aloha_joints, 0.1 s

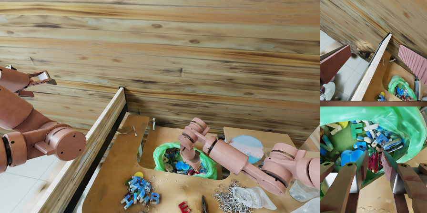R joints -47 101 60 -56 -2 93 89, 484 -176 19, 26 -26 -93, -70 -71 0, 24. L joints -158 -116 79 -136 50 136 2, 527 406 462, 79 -1 -62, 28 -88 37, 81. Torso joints 135. Base. Camera 57 0 743, 79 -1 -61, -1 -100 0
[-2.765, -2.024, 1.377, -2.379, 0.880, 2.368, 0.034, 1.00, -0.817, 1.768, 1.047, -0.985, -0.042, 1.619, 1.559, 0.30, 0.135, 0.000, 0.000, 0.000]

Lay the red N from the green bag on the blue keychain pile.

[-2.765, -2.024, 1.377, -2.379, 0.880, 2.368, 0.034, 1.00, -0.817, 1.775, 1.047, -0.961, -0.047, 1.599, 1.563, 0.29, 0.135, 0.000, 0.000, 0.001]
